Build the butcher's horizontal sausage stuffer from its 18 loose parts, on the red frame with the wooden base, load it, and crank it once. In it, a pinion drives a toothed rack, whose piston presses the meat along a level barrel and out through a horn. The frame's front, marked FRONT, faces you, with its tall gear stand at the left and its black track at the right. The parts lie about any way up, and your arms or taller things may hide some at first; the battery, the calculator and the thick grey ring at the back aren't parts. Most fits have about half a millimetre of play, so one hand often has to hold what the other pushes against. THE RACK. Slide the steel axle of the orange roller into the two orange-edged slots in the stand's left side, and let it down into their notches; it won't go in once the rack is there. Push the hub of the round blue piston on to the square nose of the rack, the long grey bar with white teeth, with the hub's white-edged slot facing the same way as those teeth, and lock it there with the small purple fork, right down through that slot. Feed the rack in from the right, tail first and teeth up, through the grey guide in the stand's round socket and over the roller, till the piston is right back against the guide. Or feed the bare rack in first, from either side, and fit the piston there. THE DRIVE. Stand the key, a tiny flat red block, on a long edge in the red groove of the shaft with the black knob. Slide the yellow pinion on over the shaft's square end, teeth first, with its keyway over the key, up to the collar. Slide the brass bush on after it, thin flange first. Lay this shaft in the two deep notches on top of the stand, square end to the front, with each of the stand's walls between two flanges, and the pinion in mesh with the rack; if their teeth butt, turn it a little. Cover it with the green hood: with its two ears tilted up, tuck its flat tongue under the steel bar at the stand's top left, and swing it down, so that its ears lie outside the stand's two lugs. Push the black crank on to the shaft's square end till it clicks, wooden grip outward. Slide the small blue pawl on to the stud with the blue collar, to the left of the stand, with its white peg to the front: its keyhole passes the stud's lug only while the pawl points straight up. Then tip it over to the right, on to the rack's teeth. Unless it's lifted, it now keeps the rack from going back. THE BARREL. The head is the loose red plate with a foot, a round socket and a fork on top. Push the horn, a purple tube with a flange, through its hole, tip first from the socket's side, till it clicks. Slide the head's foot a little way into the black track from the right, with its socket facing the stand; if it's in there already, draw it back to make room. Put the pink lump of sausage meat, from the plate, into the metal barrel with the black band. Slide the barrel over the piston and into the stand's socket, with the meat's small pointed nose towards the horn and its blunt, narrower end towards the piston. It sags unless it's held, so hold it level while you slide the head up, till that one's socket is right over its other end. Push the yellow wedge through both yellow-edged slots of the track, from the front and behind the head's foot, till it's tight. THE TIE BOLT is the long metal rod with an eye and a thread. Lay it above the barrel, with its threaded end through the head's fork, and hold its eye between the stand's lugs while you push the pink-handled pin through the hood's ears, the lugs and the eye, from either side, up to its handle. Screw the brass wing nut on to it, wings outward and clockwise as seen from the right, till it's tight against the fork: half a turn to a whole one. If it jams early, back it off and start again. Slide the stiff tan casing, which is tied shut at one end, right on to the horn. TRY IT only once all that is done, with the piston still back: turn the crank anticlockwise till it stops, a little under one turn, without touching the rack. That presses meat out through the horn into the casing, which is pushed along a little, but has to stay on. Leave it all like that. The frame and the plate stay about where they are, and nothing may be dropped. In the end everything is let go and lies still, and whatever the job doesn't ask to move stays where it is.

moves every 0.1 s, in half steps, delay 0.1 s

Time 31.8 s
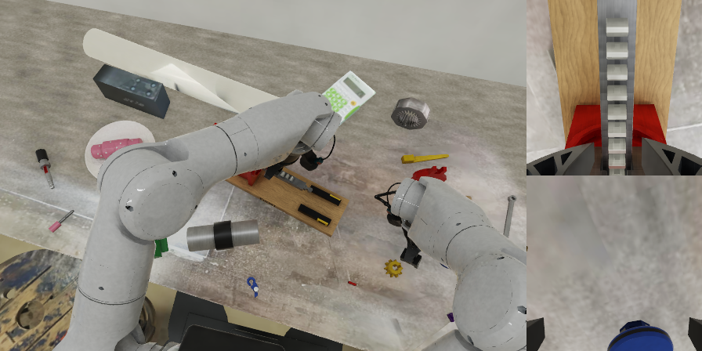C567 R600725298536592486554491583077e567606256 L503707347479597512451500413035e459615294

R556508502475498489500
R527502502489500494500
R509500502
hold
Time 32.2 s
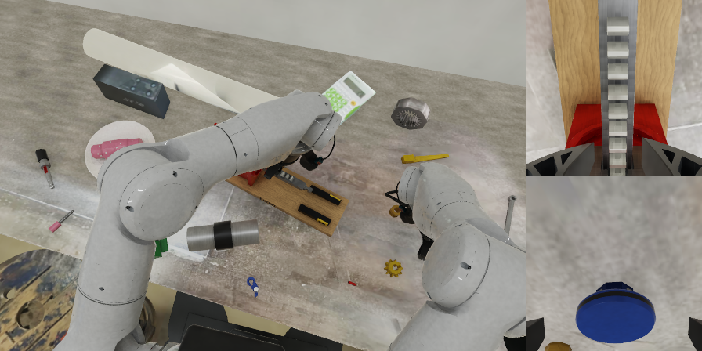C567 R610726298542587474553500585077e564613266 L503707347478597512451500413035e459615294

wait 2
R509508494498510500500
R518518490498522498500
R531534483497530497500
R538544477497534497500
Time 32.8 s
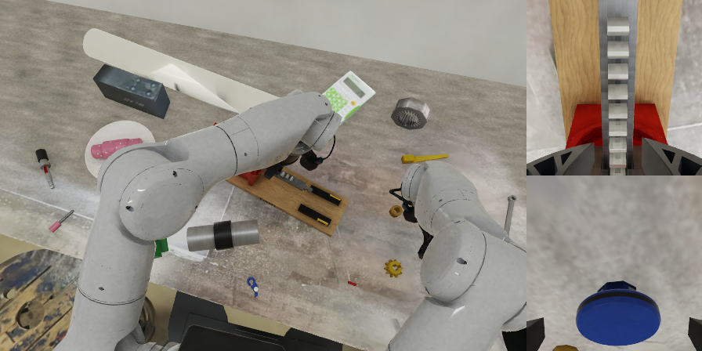C567 R612729297540586468562500579077e565616267 L503707347478597512451500413035e459615294

R532542479500520498500
R523536483
R508520490500500500460
R501508496498500500460
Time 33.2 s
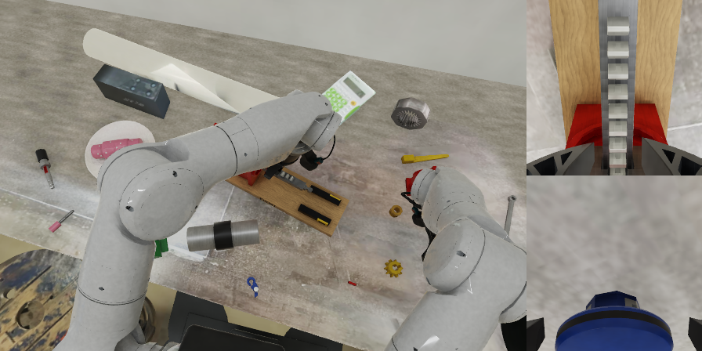C567 R617736293537585464570500571070e569623270 L503707347478597512451500413035e459615294

R500502500500500500460
R500500500500500500460
R500500500500500500460
R500500500500500500460
